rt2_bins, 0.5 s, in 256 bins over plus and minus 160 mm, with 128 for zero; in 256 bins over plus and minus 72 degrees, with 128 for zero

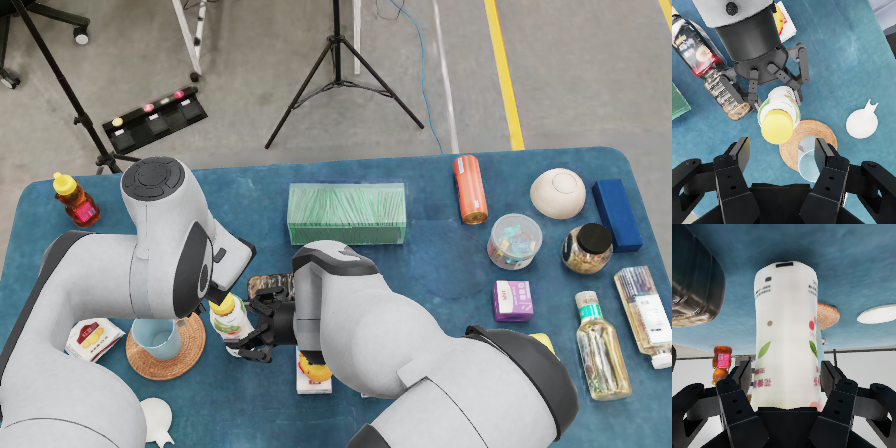R 443 154 115, 18 86 -48, -98 22 1, 61. L 439 168 288, 2 1 -100, -85 52 -1, 59. Camera 54 -42 1178, 49 1 -87, -2 -100 -2

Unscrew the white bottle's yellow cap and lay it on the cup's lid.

0 128 128 126 128 128 128 191 128 128 128 128 128 128 76
